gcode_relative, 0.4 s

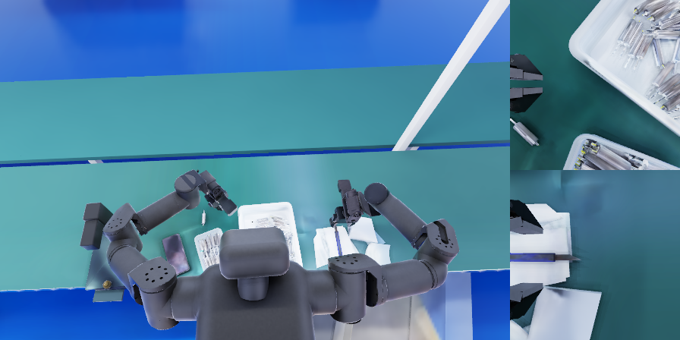R 331 -369 94, 0 1 -100, 0 -100 -1, 58. L 430 135 107, 1 -12 -99, -64 76 -9, 9. Camera -119 -12 1290, 52 0 -85, -4 -100 -2

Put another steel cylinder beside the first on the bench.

T1 G91 G1 X0.0 Y0.0 Z0.0 A0.0 B0.0 C0.0 S58.4
T2 G91 G1 X-16.3 Y-51.2 Z0.4 A-2.2 B-1.7 C15.9 S8.7
